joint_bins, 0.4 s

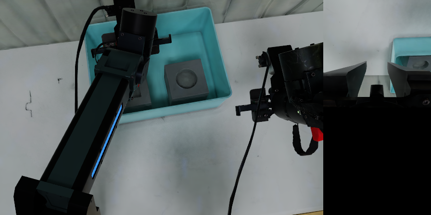R joints 7 105 79 -41 4 8, 424 -198 172, 35 -1 -94, -2 100 -1, 38. L joints -22 152 131 -28 -17 -18, 632 70 113, 68 4 -73, -6 100 0, 46. Camera 264 38 760, 28 -3 -96, -11 -99 0

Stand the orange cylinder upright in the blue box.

128 128 128 128 128 128 113 128 136 121 143 128 128 0
